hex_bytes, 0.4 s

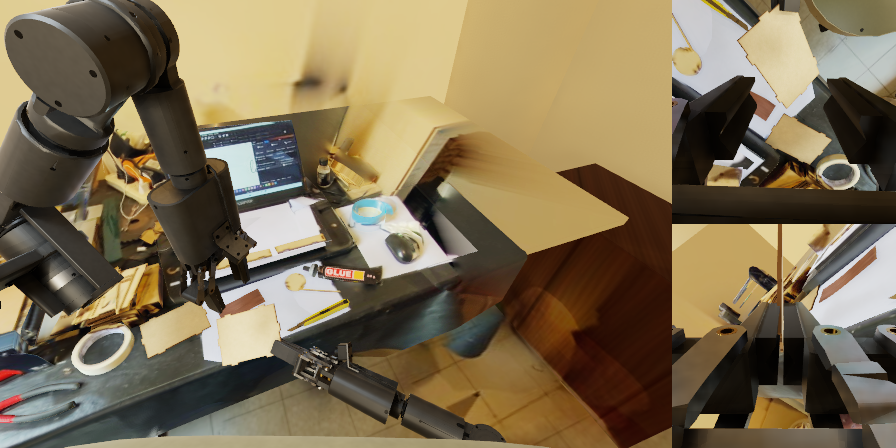R -88 534 278, -90 0 43, 27 77 57, 3. L -160 398 302, 0 100 1, -43 1 -90, 46. Base. Camera 598, 1 66 75, 100 -1 0

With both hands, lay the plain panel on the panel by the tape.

8687518637FE7FC434FFF800800800800800800632800800800
